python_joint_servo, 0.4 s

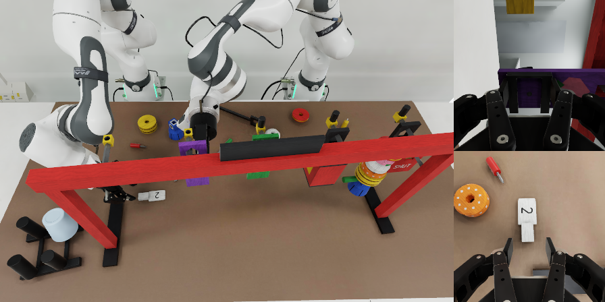R joints 9 22 -13 -108 40 120 -118, 612 -321 57, -3 50 -86, 100 6 0, 51. L joints -63 28 17 -93 112 133 -42, 682 -83 290, 100 -2 0, 0 0 100, 52. Camera 1047 -42 876, -58 3 -81, 3 100 2
right.servo_j([0.151, 0.377, -0.219, -1.888, 0.694, 2.087, -2.068])
right.gripper.move(0.051)
left.servo_j([-1.098, 0.481, 0.294, -1.618, 1.963, 2.326, -0.738])
left.gripper.move(0.052)

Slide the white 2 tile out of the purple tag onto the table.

right.servo_j([0.154, 0.368, -0.218, -1.896, 0.714, 2.090, -2.043])
right.gripper.move(0.042)
left.servo_j([-1.089, 0.510, 0.299, -1.590, 1.988, 2.344, -0.761])
left.gripper.move(0.069)
